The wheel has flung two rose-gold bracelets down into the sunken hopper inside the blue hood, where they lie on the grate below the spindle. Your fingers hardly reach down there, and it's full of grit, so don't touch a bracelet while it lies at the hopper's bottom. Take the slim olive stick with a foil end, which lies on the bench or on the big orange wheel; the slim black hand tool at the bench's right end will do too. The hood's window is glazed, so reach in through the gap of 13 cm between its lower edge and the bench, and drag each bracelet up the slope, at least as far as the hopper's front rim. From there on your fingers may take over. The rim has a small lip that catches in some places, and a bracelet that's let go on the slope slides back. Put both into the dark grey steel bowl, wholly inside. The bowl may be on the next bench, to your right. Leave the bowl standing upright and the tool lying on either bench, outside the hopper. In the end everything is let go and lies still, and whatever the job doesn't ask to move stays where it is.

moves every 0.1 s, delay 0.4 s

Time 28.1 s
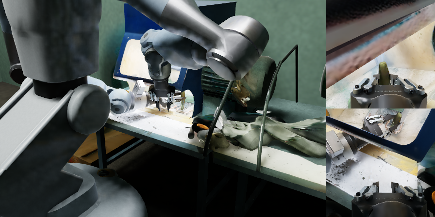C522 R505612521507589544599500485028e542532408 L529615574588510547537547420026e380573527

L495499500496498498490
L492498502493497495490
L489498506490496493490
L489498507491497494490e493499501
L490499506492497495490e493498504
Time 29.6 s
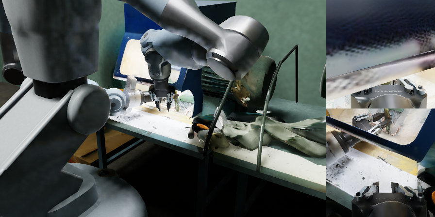C522 R505612521507589544599500485028e542532408 L520614579584511554553509416026e374572525

L498497499501501500490
L501499500502500501490
L500494497503499499490
L498489495503499497490
L491488494497503497490
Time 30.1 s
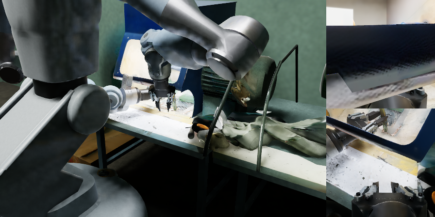C522 R505612521507589544599500485028e542532408 L517613580584512554554502416026e370571526

L485488494491508496490
L479487492494508496490
L477486485499507495490
L480490478504508494490
L482495479510509494490
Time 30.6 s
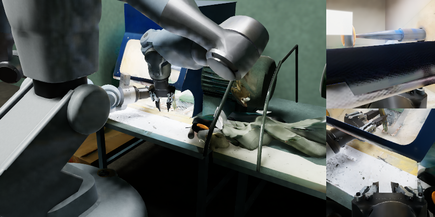C522 R505612521507589544599500485028e542532408 L515609577585510551552498414026e367570526

L482497479508508495490
L479499482504506497490
L475495482498502499490
L473493481493499501490e470490483
L471497488490499499490e472490483
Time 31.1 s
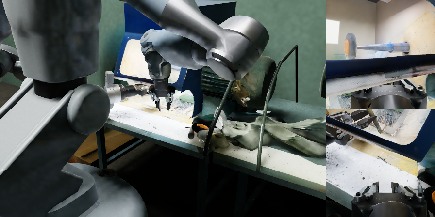C522 R505612521507589544599500485028e542532408 L505602569592498538538498408026e354566527

L469502497490500497490
L475506506490500497490
L483504507488501496490
L485502505489501495490
L482503504491500496490e489496487
